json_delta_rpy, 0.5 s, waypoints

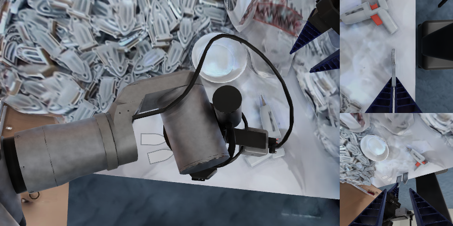R 412 -64 219, -21 32 -92, -54 -83 -17, 46. L 258 65 69, 0 -35 -94, -100 1 0, 6. Camera 144 235 832, 23 -12 -97, 8 -99 14

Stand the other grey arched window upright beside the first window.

{"right": {"position": {"x": -0.3, "y": 0.1, "z": 0.0}}, "left": {"position": {"x": 0.4, "y": -0.2, "z": -5.4}, "rotation": {"roll": 0.0, "pitch": 0.0, "yaw": 0.1}, "grip": 0.00}}
